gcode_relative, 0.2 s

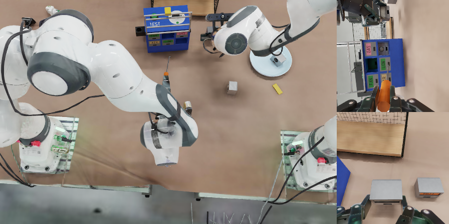R 474 -135 64, 65 8 -76, 12 -99 0, 50. L 227 60 94, 99 7 -15, -15 2 -99, 17. Camera -250 19 1061, 34 2 -94, 6 -100 0

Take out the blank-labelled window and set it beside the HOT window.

T1 G91 G1 X2.8 Y2.6 Z-4.1 A0.0 B0.0 C0.0 S35.8
T2 G91 G1 X0.0 Y0.0 Z0.0 A0.0 B0.0 C0.0 S0.0
